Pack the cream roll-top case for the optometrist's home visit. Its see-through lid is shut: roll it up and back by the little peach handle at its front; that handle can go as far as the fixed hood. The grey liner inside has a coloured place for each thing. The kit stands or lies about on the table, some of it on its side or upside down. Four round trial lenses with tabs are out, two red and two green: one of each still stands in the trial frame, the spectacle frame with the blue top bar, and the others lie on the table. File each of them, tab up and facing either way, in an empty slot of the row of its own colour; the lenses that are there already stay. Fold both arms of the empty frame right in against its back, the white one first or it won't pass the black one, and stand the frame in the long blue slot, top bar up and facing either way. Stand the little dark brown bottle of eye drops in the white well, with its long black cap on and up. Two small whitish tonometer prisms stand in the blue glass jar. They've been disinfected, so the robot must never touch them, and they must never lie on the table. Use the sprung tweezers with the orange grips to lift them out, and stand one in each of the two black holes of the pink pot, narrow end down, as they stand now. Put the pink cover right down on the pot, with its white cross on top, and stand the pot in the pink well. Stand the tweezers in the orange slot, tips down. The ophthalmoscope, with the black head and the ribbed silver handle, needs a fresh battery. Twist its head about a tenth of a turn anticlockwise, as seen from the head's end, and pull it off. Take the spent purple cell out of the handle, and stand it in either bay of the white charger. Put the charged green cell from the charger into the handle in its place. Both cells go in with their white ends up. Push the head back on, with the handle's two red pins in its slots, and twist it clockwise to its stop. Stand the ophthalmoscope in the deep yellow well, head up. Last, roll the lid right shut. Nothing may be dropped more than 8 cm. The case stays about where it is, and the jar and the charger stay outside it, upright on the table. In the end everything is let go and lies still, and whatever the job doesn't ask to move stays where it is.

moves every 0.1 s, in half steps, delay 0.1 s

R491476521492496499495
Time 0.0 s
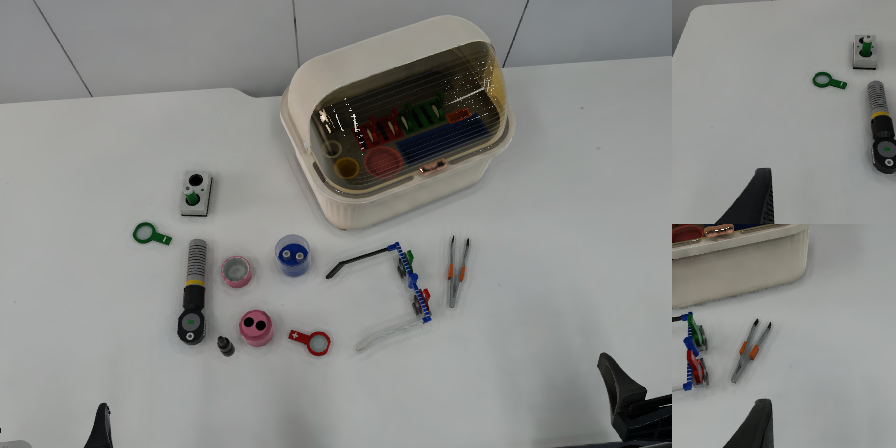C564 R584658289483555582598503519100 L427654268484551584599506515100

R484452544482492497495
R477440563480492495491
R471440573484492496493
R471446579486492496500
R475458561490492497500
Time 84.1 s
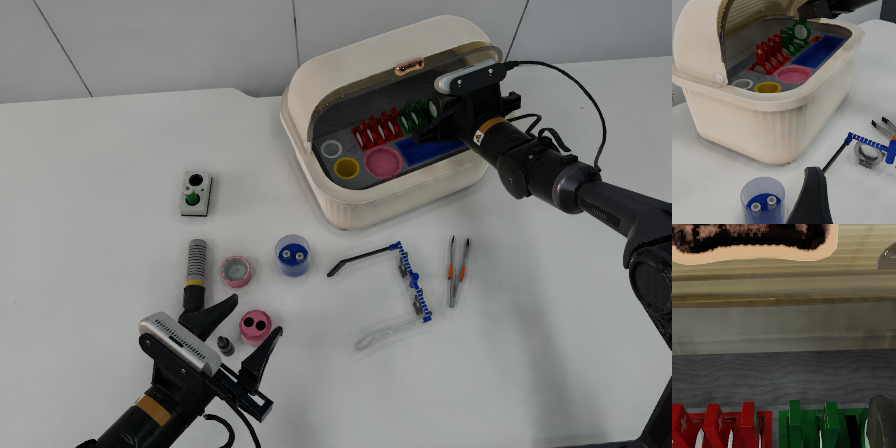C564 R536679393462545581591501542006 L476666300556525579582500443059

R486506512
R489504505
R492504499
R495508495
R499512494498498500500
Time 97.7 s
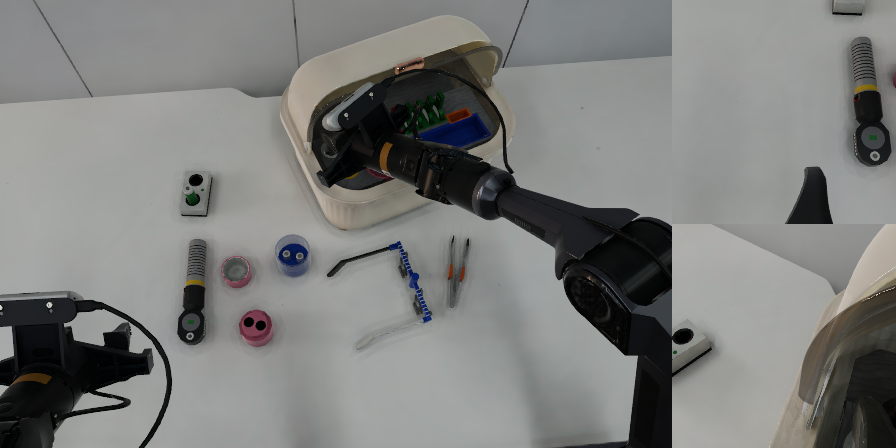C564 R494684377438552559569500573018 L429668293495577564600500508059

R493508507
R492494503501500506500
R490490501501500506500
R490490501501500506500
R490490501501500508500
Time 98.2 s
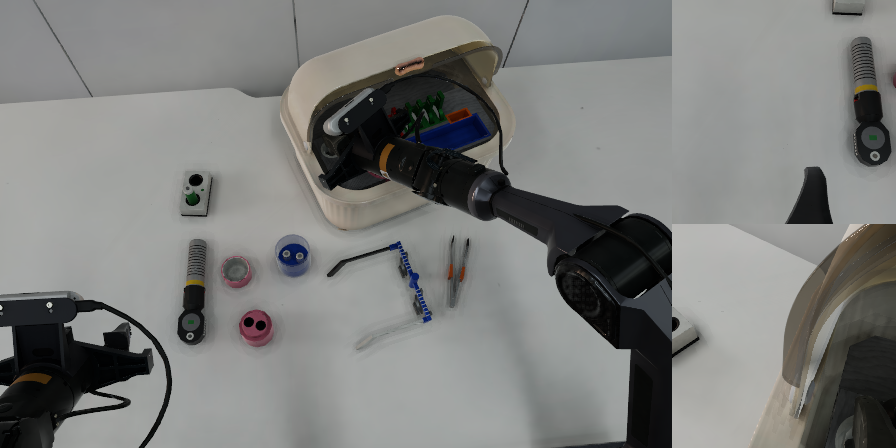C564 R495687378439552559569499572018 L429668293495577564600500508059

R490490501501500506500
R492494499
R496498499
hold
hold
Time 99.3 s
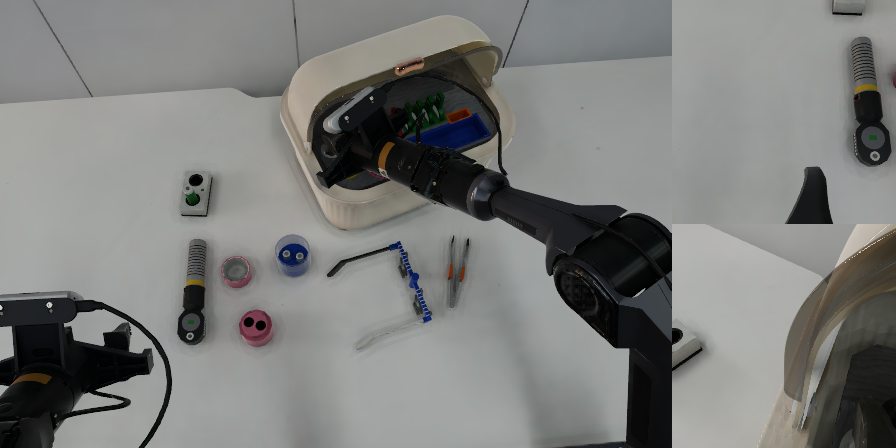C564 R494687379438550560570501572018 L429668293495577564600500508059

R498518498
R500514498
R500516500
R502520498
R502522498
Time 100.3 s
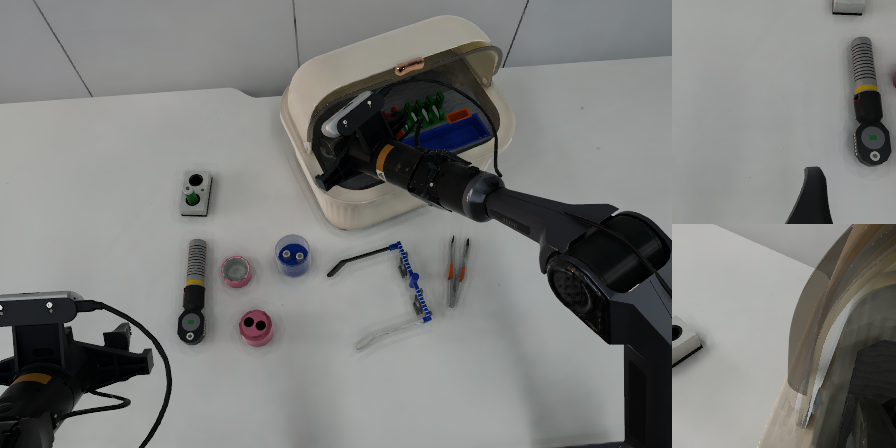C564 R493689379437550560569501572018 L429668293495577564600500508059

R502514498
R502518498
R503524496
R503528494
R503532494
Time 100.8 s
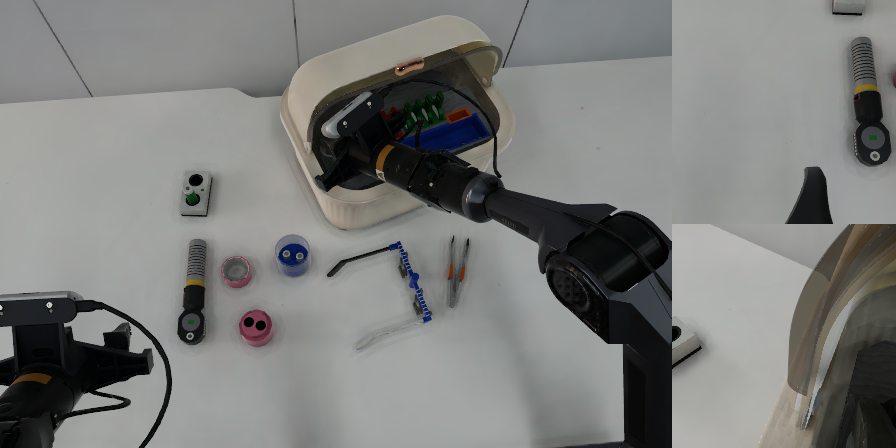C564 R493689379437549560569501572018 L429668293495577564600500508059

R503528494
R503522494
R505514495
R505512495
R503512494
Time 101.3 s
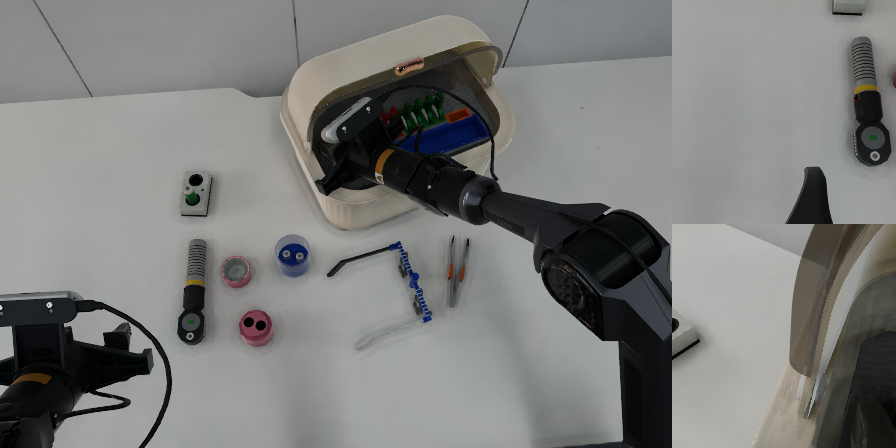C564 R493692379437549560569501572018 L429668293495577564600500508059

R503510494
R503510494
R503506496
R502504498
R502504498
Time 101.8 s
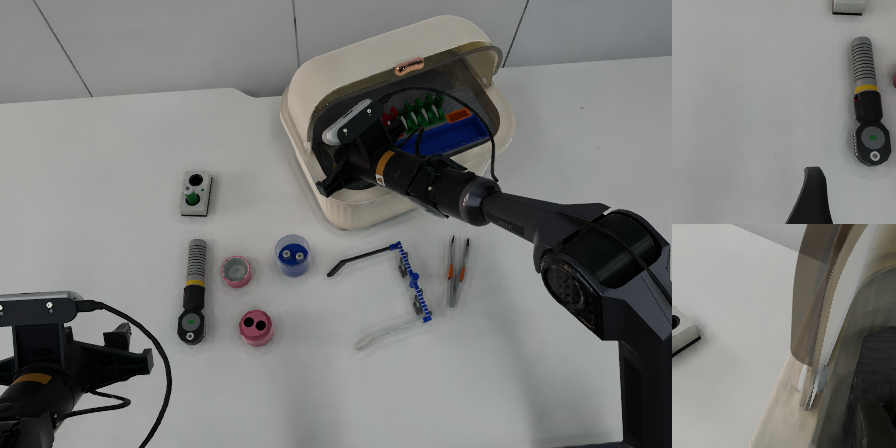C564 R493693379437550559569501572018 L429668293495577564600500508059

R502504498
R502504498
R502504498
hold
R500502498498500500514
R500502498498500500509
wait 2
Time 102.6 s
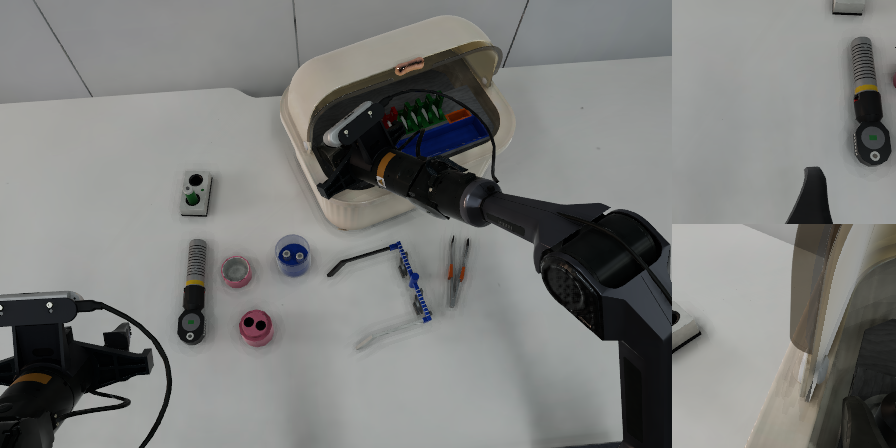C564 R494694378437550559569502572028 L429668293495577564600500508059

R500496502
R500496502
R518484486
R535470469
R539456465509498493500
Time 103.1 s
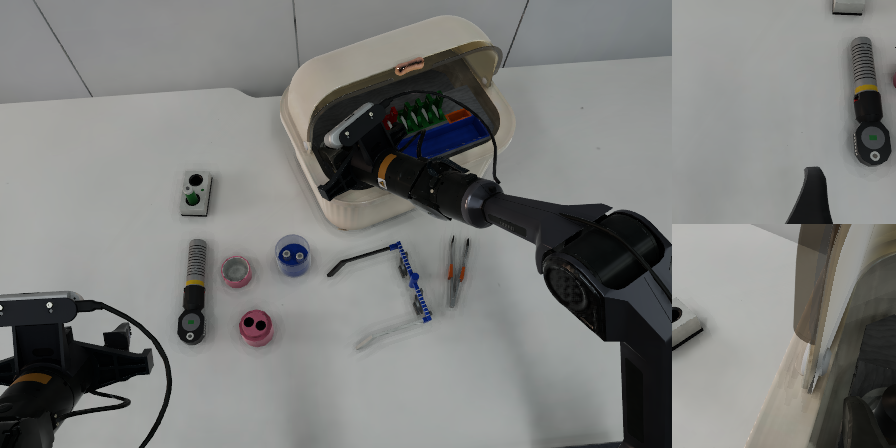C564 R495693376437551558569502572027 L429668293495577564600500508059

R536442473518494490500
R532426476532484474500
R532418472542478460500
R540426463546472446500
R545438454547470438500
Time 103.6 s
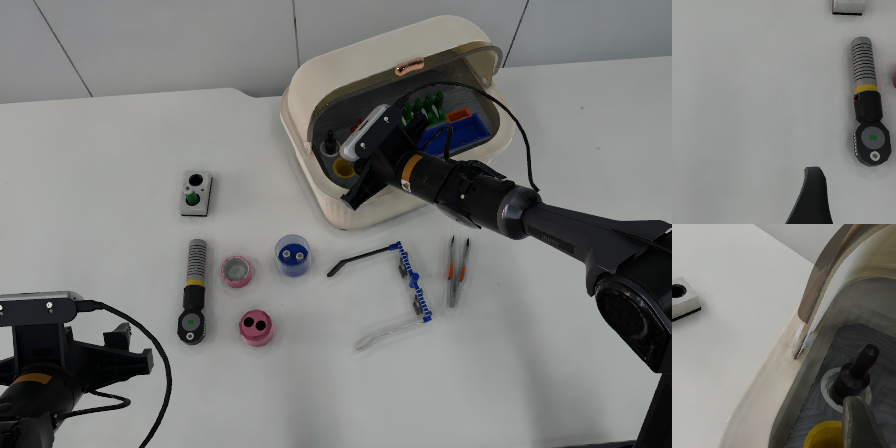C564 R503680370440551561560478577027 L429668293495577564600500508059

R547458438542466435500
R550474430540464431500
R555492427534462432505
R557504425532460430505
R559518424528458429500
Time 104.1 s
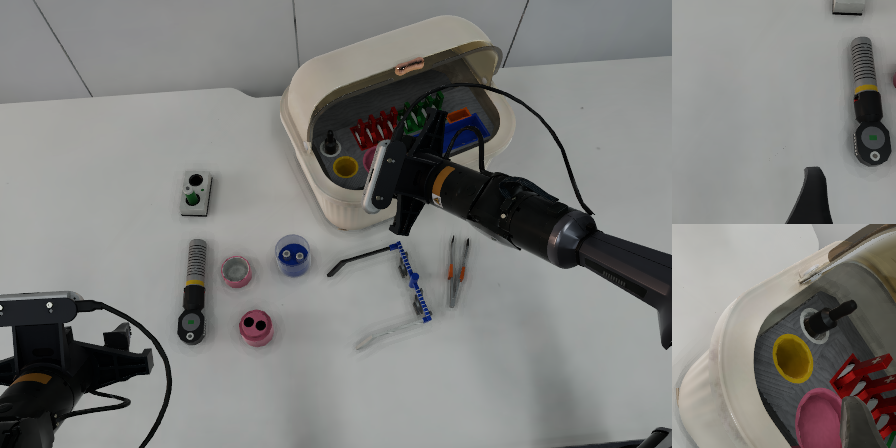C564 R513672358449559562520438576030 L429668293495577564600500508059

R559528424525456427500
R561542428521454426500
R560552432514452427500
R562564436508452430500
R561572440502452430500
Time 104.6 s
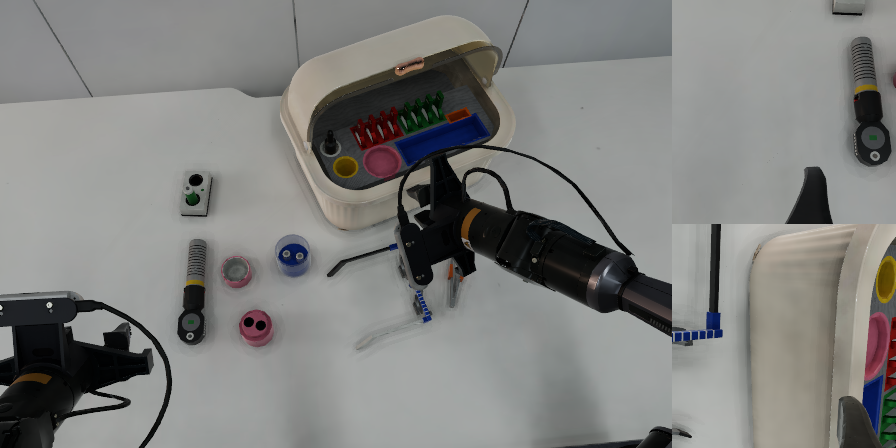C564 R526679343463573557462432562031 L429668293495577564600500508059

R560582446498452429505
R561588452492452430505
R560592464488452432500
R561598472482450431500
R551592481479456436500
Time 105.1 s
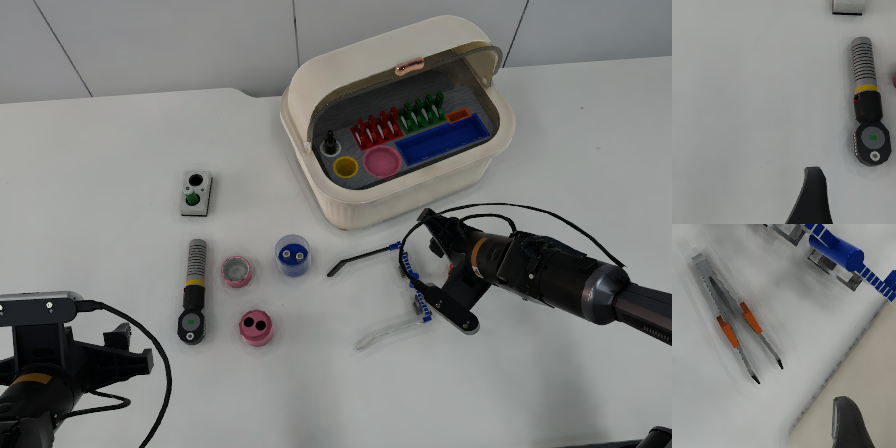C564 R538695334484588545417463542036 L429668293495577564600500508059

R546584490478460444500
R532564505482468457500
R523552511484474467500
R513530508491486480500
R510516503495494489500
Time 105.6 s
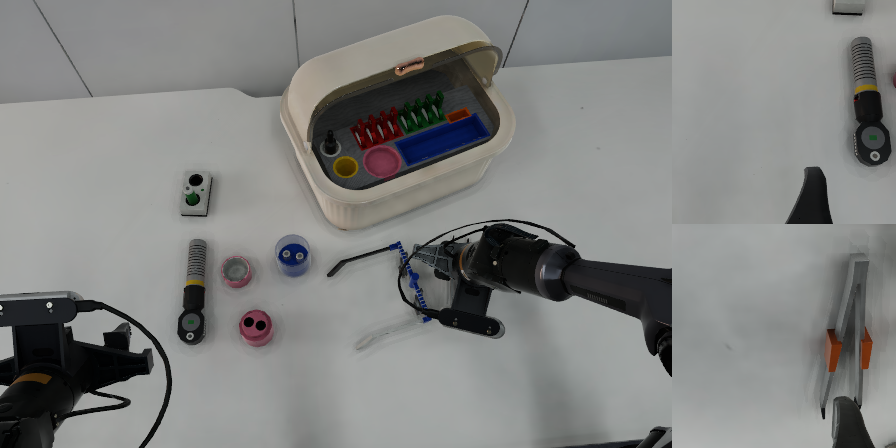C564 R545710333504594533402497520036 L429668293495577564600500508059

R506506501
R504504501
R504504501
R504504501
hold
hold
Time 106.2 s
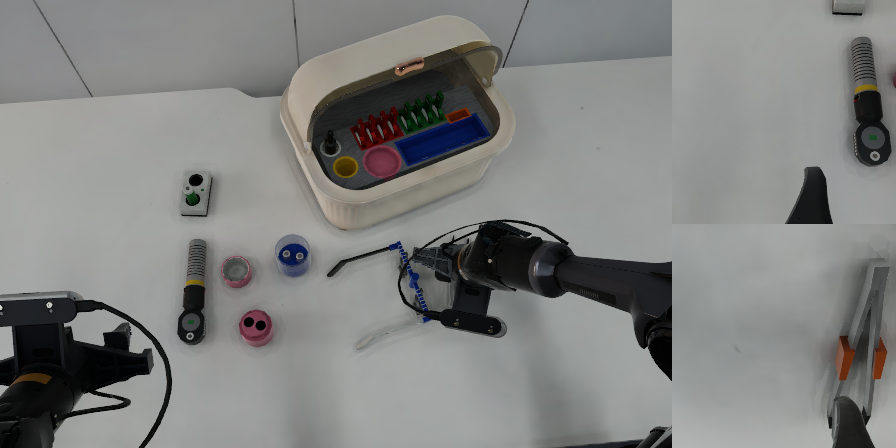C564 R546711333506595531402500518036 L429668293495577564600500508059

hold
hold
R501520508
R502536514
R502538516500502502500
R495534518
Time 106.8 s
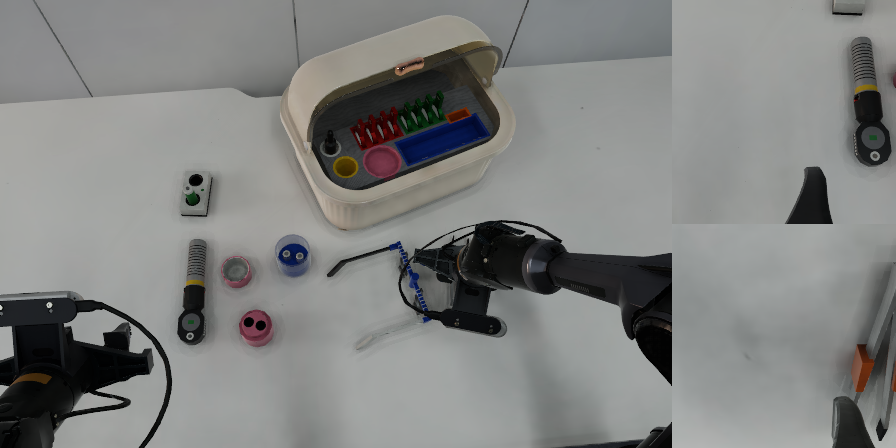C564 R547715334509595530402503519036 L429668293495577564600500508059

R494528515
R492524513
R492520511
R492516511
R493516509
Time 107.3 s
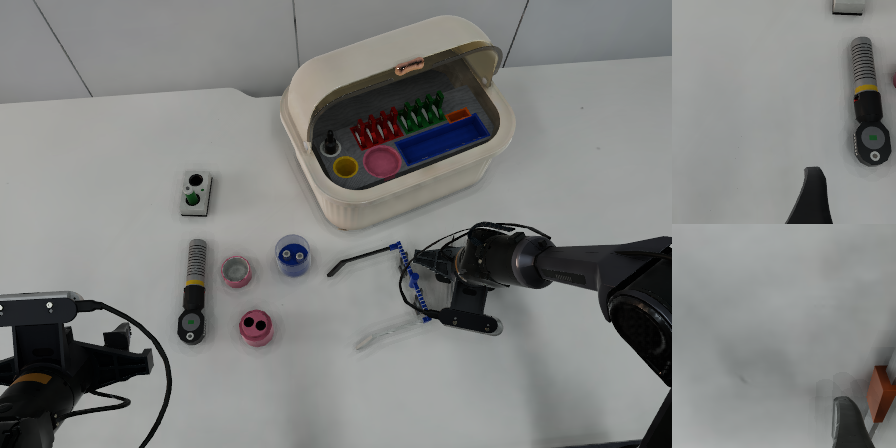C564 R548721336509595530402503520036 L429668293495577564600500508059

R493518507
R493516507
R493512507
R493508507
R491502505
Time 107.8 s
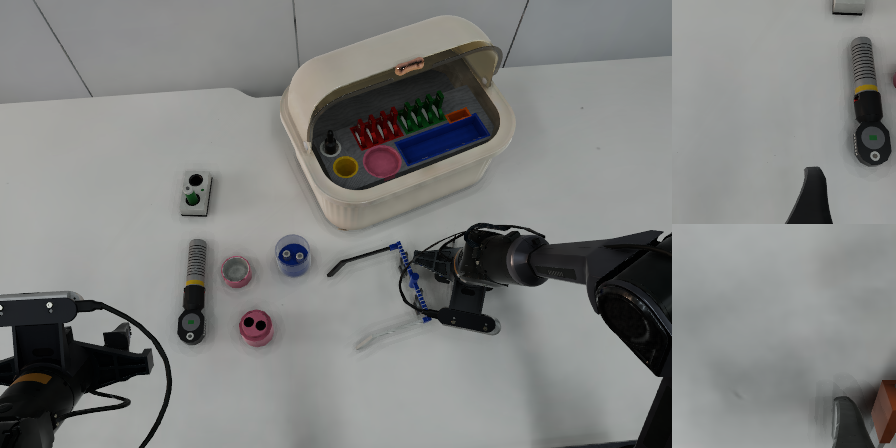C564 R548724337509595530402503520036 L429668293495577564600500508059

R492500503
R492500503
R490500503
R492500501
R496500499
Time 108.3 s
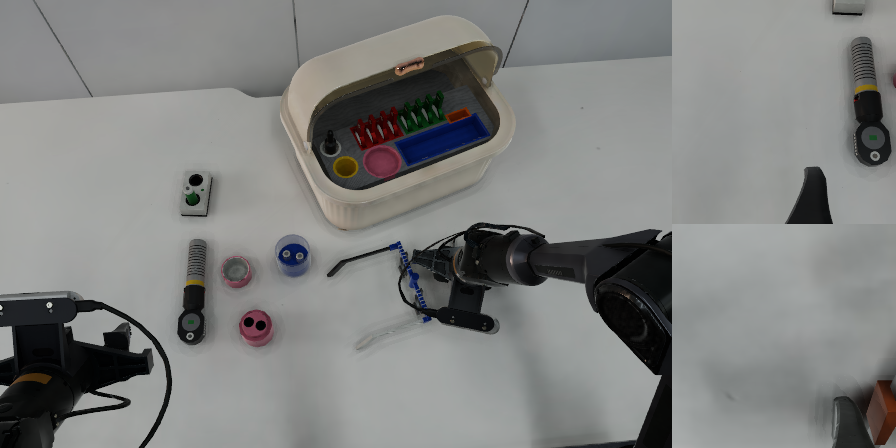C564 R547724337507595530402501520036 L429668293495577564600500508059

hold
R500500500500500500476
R500500498498500498476
R500500498498500498488
hold
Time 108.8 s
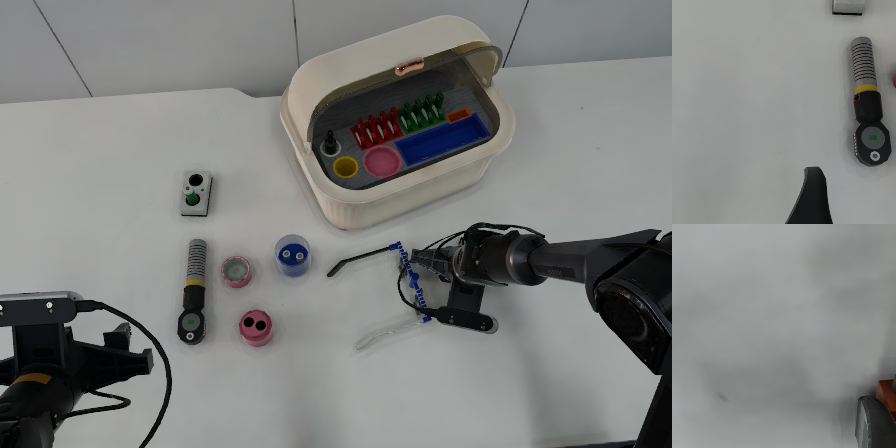C564 R547724338507595531402501519015 L429668293495577564600500508059

hold
hold
hold
hold
hold
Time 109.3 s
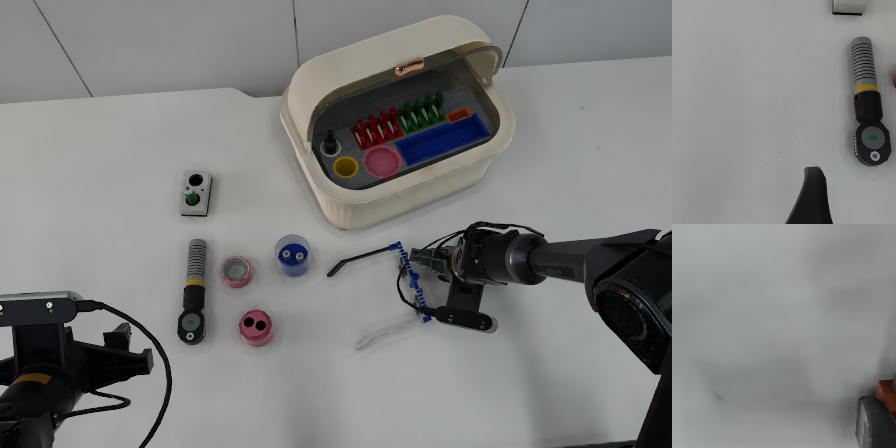C564 R547724338506595530402500519015 L429668293495577564600500508059

hold
hold
hold
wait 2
R500474500 L507506505491518505505
R500450500 L517514510482536512505
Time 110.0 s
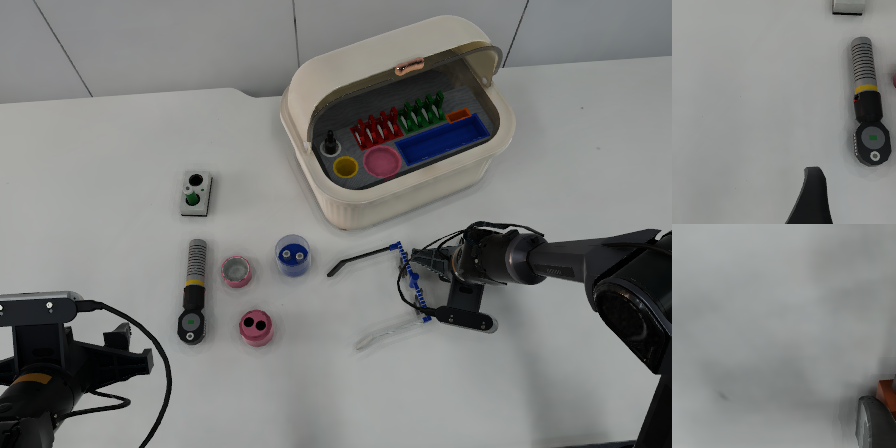C564 R547724337507595530402501520015 L429668293495577564600501507060

R495434491503500505500 L524520516475558517510
R490432482505500511500 L528522516473570518508
R473420462510504528500 L534524517478578515510
R462408440514508540500 L540524518482584510507
R439392433518510555500 L550530519488586502509
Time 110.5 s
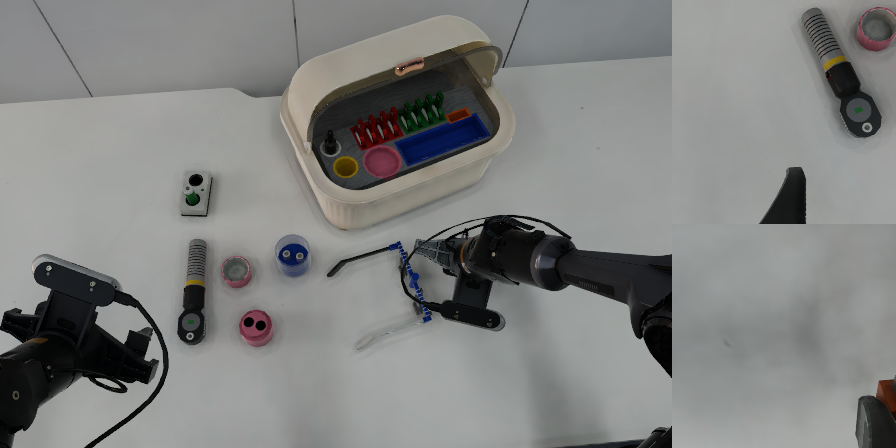C564 R545711334501594533403493521015 L434671297510585551593511464075

R418378436521510568500 L558532520490586497506
R405372442520510576500 L568536522491586491508
R401370445515508579500 L573538525494584485505
R399372445509506580500 L573536529497576481505
R399370445503504579500 L570534530499570480500
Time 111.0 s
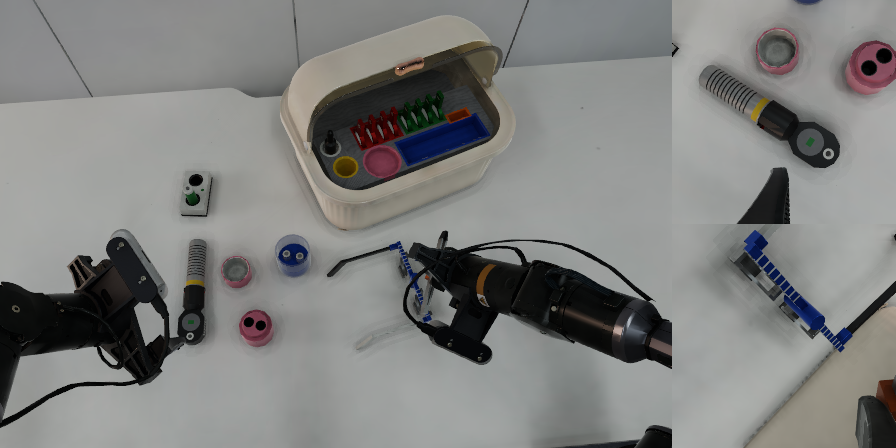C564 R529686323464581546417449523015 L444678303536588532557506418087

R397370443492504582500 L561528529499558480500
R397370441486504587500 L552524530501546482500
R400380451473510587500 L536514517500528486500
R402390464465514588500 L522506503497514490500
R412420494452520582500 L513502496497506493500
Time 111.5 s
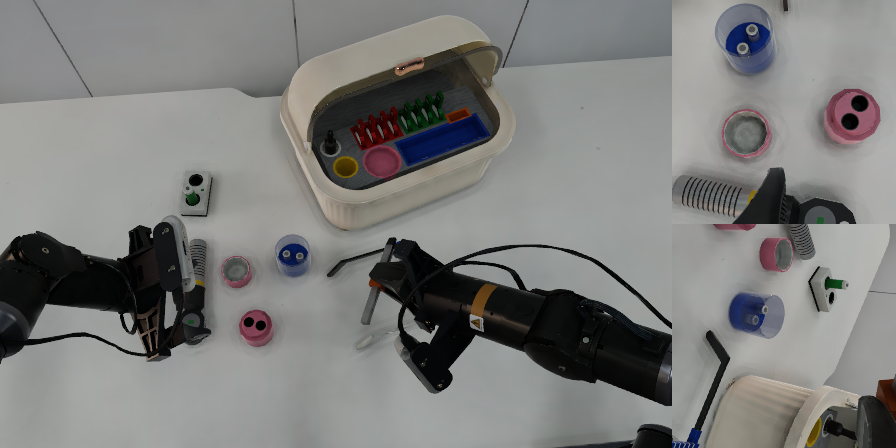C564 R509663311429555544456417534015 L453684310552583518528503404089

R417444514445524577500 L511500493497504493500
R422482537438528568500 L511500493497502495500
R427506556436534564500 L511500493495502495500
R438528578437540560500 L509502495497502495500
R445542589435544559500 L505500497
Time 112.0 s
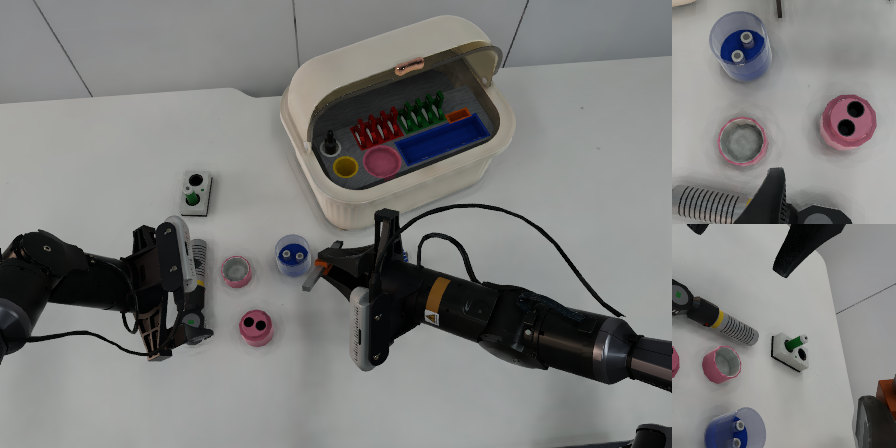C564 R493661316418539542502428570015 L454684310554583516526502403089

R452556596437548560500
R456566597441548560500
R463576590445550561500
R470582583447550563500
R484574558458542555500
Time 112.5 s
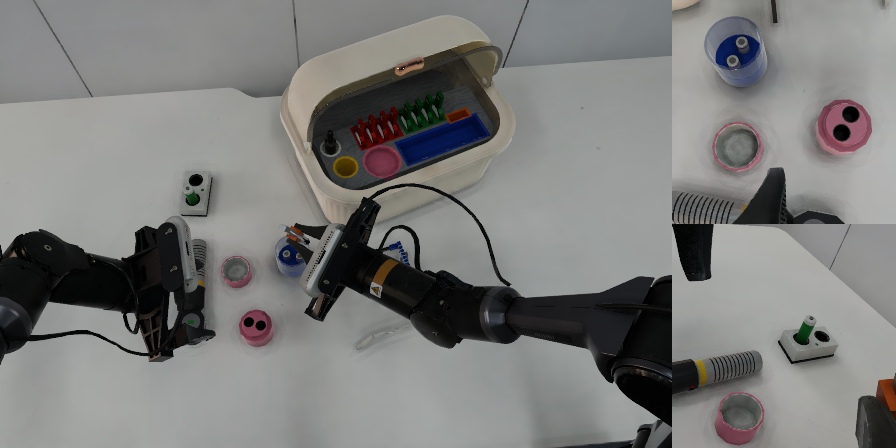C564 R483681333423533554547473584015 L455684309555582515526501403089

R492562539467534546500
R497546522483520532500
R496534514495512521500
R495510507502504514506
R493490505505502511506
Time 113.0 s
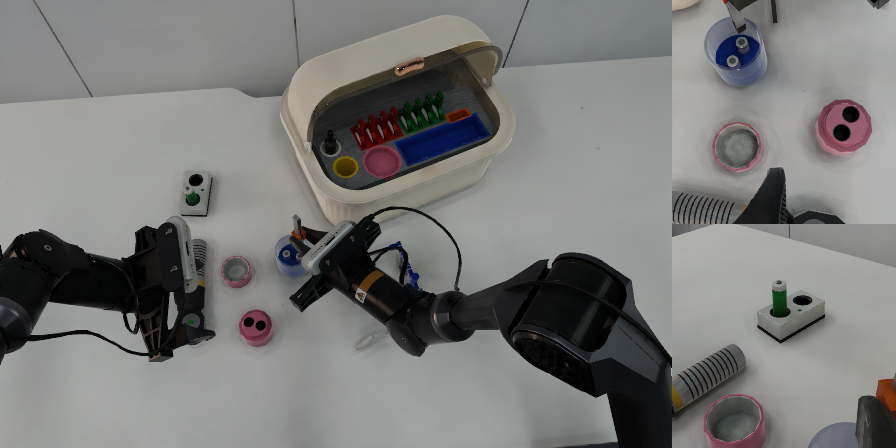C564 R483698340429531563566501575016 L455684310555582515525501403089

R493478503507500511500
R493474503507500511500
R493476503505500509500
R494478501505500509500
R496482501505500507500
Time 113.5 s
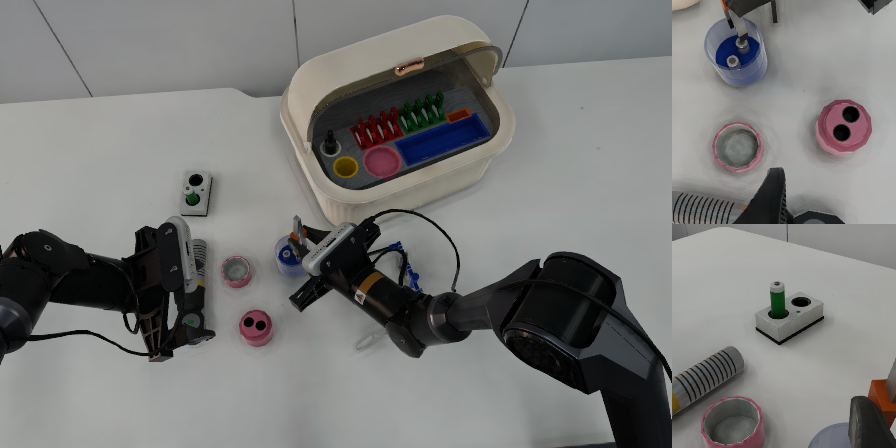C564 R483698340429529564567501574021 L455684310555582515525501403089

R496486499
R496492497
R498496498
hold
hold
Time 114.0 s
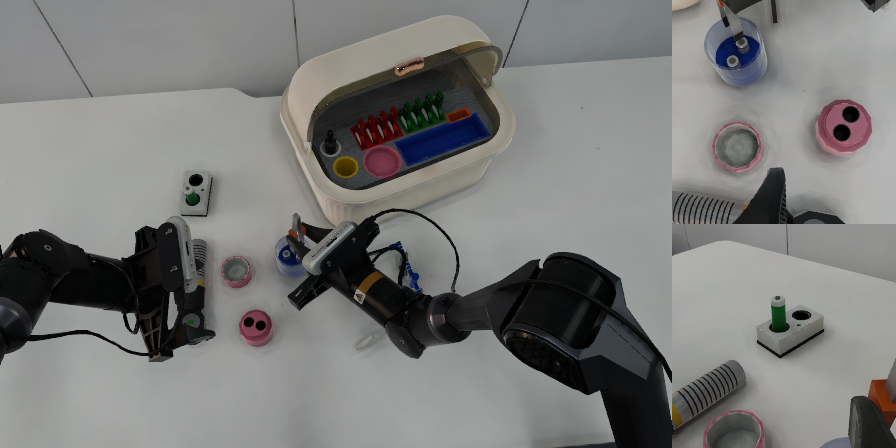C564 R483696341428526564567502574021 L455684310555582515525501403089

hold
R496506497498498498500
R495514495
R494514497
R498520498
R502524500497500495500
R502520500
R504520501
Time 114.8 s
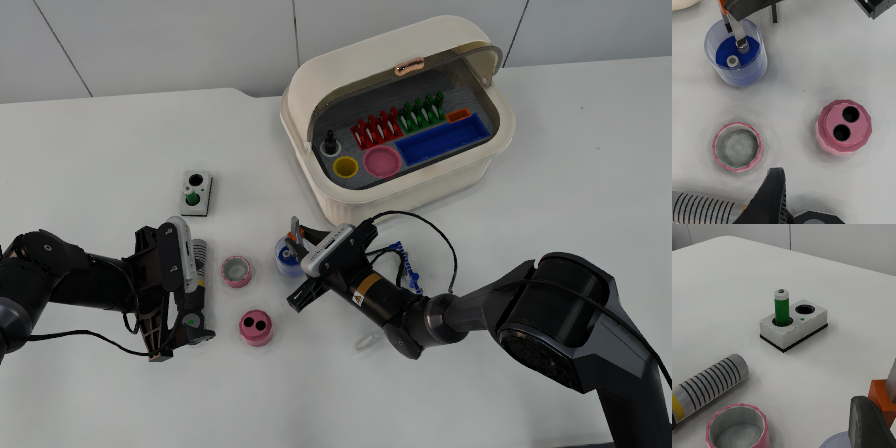C564 R482698340428527564566502575021 L455684310555582515525501403089

R506524501497500495500
R506522501497500495500
R506518503
R504514503
R504512503
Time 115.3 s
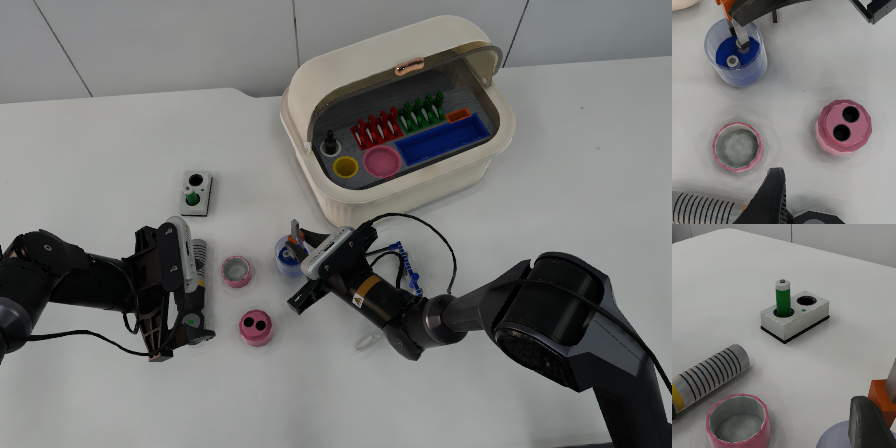C564 R482700340428528563566502575021 L455684309555582515525501403089

R504510503
R504510503
R504510501
R504508501
R504504503
R502504502
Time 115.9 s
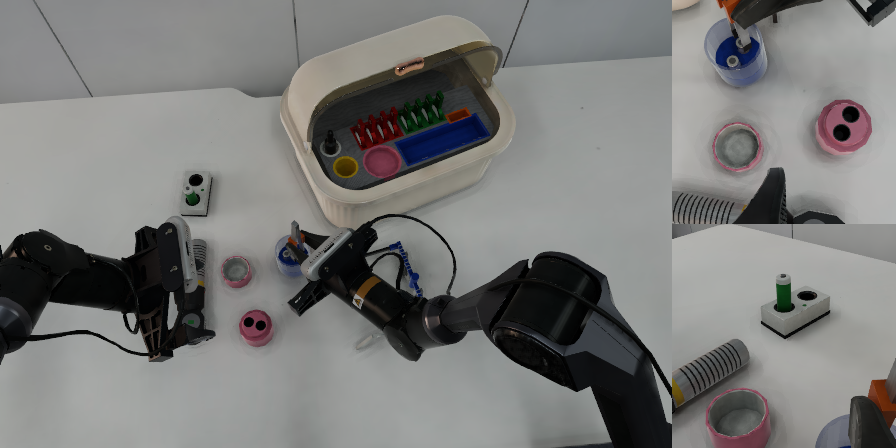C564 R482701340428529563566502575021 L455684309555582515525501403089

hold
hold
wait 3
R500500502
R501502504
R501506504500502498500
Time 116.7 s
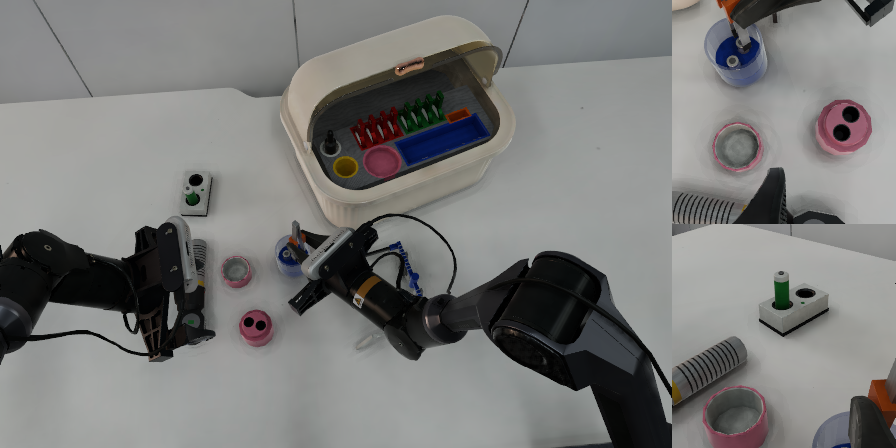C564 R483701340428529563566502575021 L455684309555582515525501403089

R499510504
R500512502
R500514502498502498500
R500514502
R500512502
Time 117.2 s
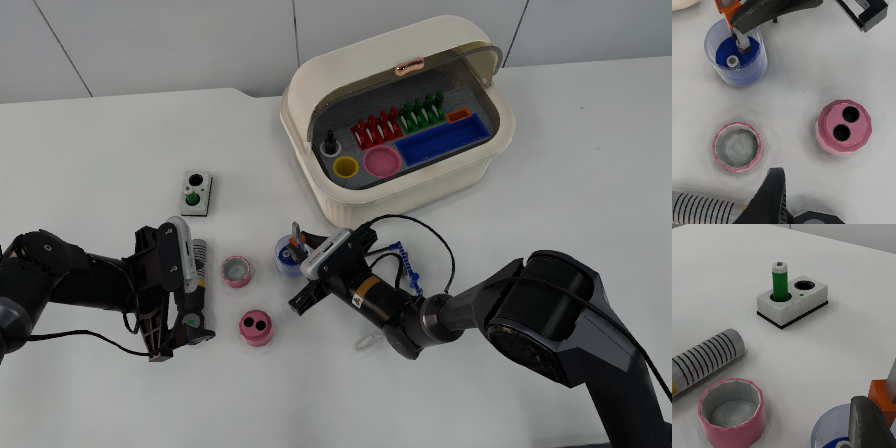C564 R482704340428530563566501575021 L455684309555582515525501403089

R500508502
hold
hold
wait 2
R502498500500502500494
R502498500500500500494
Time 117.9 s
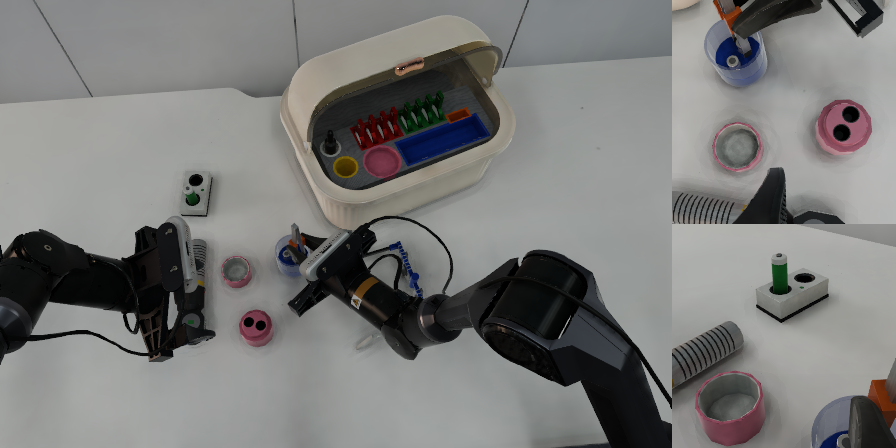C564 R482705341429531563566501575021 L455684309555582515525501403089

R502498500500500500495
hold
hold
R500498500500500500506
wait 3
R502492498
R502484498502500502500
R503476496
R503472494502500502500
R505456493505500505500
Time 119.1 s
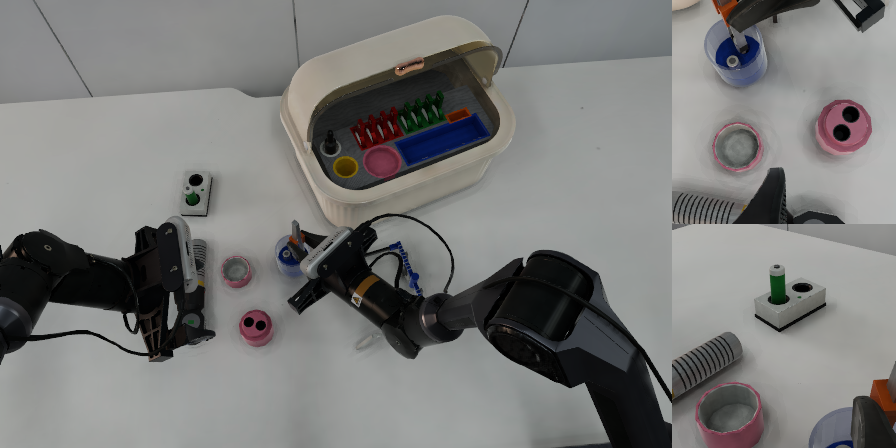C564 R482703341429530563567502574019 L455684309555582515525501403089

R507440493505500507500
R506434489507498509500
R502432486507496509500
R484432473507490509500
R467428459507484511500
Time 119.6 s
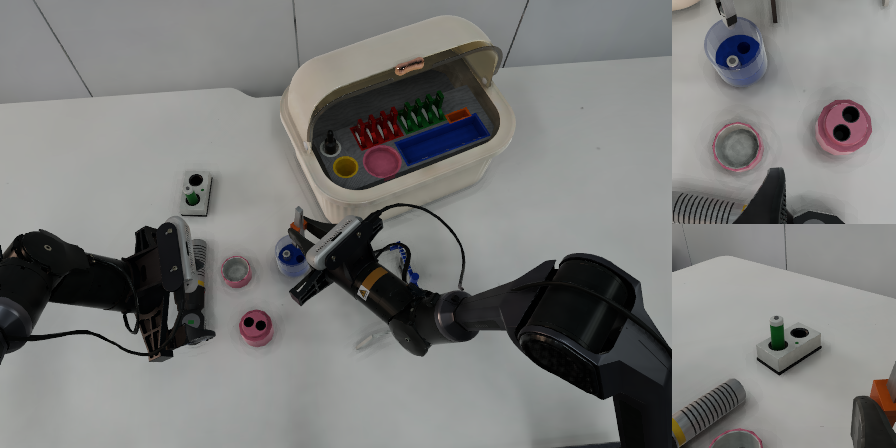C564 R483690341427522565567503574019 L455684309555582515525501403089

R452450439503478505500
R444474425500472498500
R441490419497470495500
R454494439497476495500
R458506441497478493500
